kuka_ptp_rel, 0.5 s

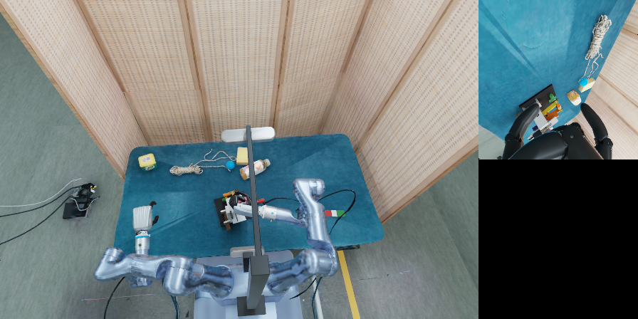R joints 89 -83 -31 -105 101 -91 76, 362 25 272, 84 19 -51, -26 96 -7, 18, tips -29 100 108, -50 114 131, -52 87 95, -55 85 65, -70 83 53. L joints -15 -72 11 -93 74 107 9, 332 409 206, 53 -50 -69, 82 7 57, 51, tips 25 94 124, 45 132 140, 38 76 82, 48 74 63, 62 70 51. Camera -181 36 1406, 54 -2 -84, -6 -100 -1

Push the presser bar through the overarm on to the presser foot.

R: PTP_REL {A1 -4.92, A2 -4.49, A3 3.16, A4 5.77, A5 -0.88, A6 -0.78, A7 0.06}
R: GRIP(0.0)
L: GRIP(52.6)
